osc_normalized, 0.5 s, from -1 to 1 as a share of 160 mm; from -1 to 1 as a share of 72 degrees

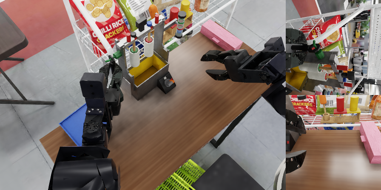R 416 -168 101, 71 0 -71, -71 -1 -71, 43. L 557 107 198, 69 -68 -26, -70 -71 0, 13. Camera 178 310 774, 38 -31 -87, -65 -76 -1

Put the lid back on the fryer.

[0.000, 0.000, 0.000, 0.000, 0.000, 0.000, 0.07, -0.002, 0.120, 0.060, 0.000, 0.000, 0.000, 1.00]
